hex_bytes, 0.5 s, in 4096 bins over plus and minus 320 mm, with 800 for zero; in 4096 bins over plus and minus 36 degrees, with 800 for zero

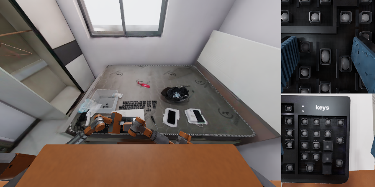R -44 690 284, 0 85 52, 100 -1 2, 88. L -158 744 288, 42 89 17, 2 19 -98, 50. Base. Camera 877, 0 73 69, 100 0 0

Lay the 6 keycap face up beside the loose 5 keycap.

7D280A8707FD80082FA898008008008008008006E6800800800
